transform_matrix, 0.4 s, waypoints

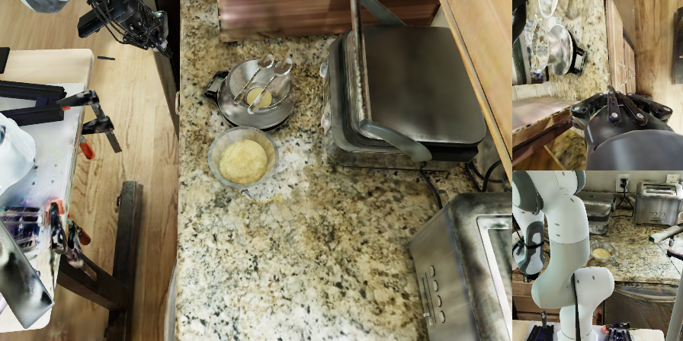R 342 233 30, 54 -26 -80, -81 11 -58, 0. Camera 498 -462 755, 4 46 -89, 100 -6 1
matrix: -0.238 -0.810 0.536 0.342 -0.959 0.108 -0.262 0.233 0.154 -0.577 -0.802 0.030; gripper: 0.000

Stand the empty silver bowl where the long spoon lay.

matrix: -0.446 -0.793 0.415 0.417 -0.894 0.372 -0.249 0.180 0.043 -0.482 -0.875 0.098; gripper: 0.040
